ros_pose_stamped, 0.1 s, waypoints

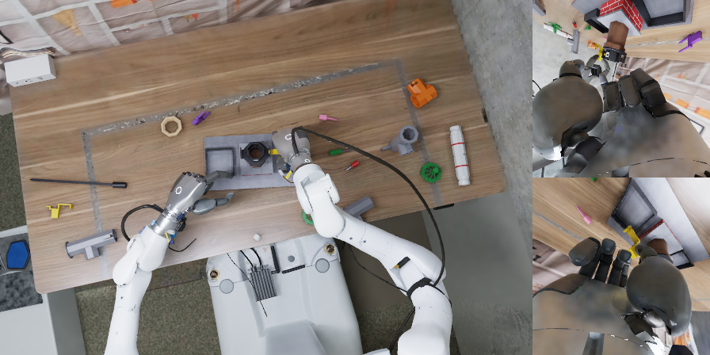R 559 -78 137, 4 -1 -100, -98 21 -4, 9, tips -42 -150 235, -42 -167 234, -11 -127 172, 11 -127 167, 23 -134 139. L 483 81 177, 9 -78 -61, 94 -13 30, 34, tips -73 142 220, -73 188 222, -32 148 127, -13 151 125, 2 166 111. Camera 290 20 1384, 16 -3 -99, -21 -98 0
right_pose: {position: {x: 0.5594, y: -0.0777, z: 0.1373}, orientation: {x: -0.630, y: 0.777, z: -0.017, w: 0.010}}
right_gripper: {position: 0.0090}
right_thumb: {thumb_x: -0.0418, thumb_y: -0.1496, thumb_z: 0.2346}
right_index: {index_x: -0.0419, index_y: -0.1668, index_z: 0.2338}
right_middle: {middle_x: -0.0108, middle_y: -0.1272, middle_z: 0.1725}
right_ring: {ring_x: 0.0107, ring_y: -0.1266, ring_z: 0.1667}
right_little: {little_x: 0.0228, little_y: -0.1339, little_z: 0.1394}
left_pose: {position: {x: 0.4828, y: 0.0809, z: 0.1766}, orientation: {x: 0.719, y: 0.539, z: -0.223, w: 0.378}}
left_gripper: {position: 0.0342}
left_thumb: {thumb_x: -0.0735, thumb_y: 0.1423, thumb_z: 0.2199}
left_index: {index_x: -0.0730, index_y: 0.1877, index_z: 0.2216}
left_middle: {middle_x: -0.0320, middle_y: 0.1479, middle_z: 0.1274}
left_ring: {ring_x: -0.0131, ring_y: 0.1507, ring_z: 0.1254}
left_little: {little_x: 0.0019, little_y: 0.1658, little_z: 0.1113}

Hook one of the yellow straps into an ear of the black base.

right_pose: {position: {x: 0.5602, y: -0.0738, z: 0.1393}, orientation: {x: -0.629, y: 0.777, z: -0.016, w: 0.009}}
right_gripper: {position: 0.0000}
left_pose: {position: {x: 0.4821, y: 0.0808, z: 0.1764}, orientation: {x: 0.719, y: 0.538, z: -0.222, w: 0.379}}
left_gripper: {position: 0.0364}
left_thumb: {thumb_x: -0.0734, thumb_y: 0.1425, thumb_z: 0.2199}
left_index: {index_x: -0.0727, index_y: 0.1871, index_z: 0.2215}
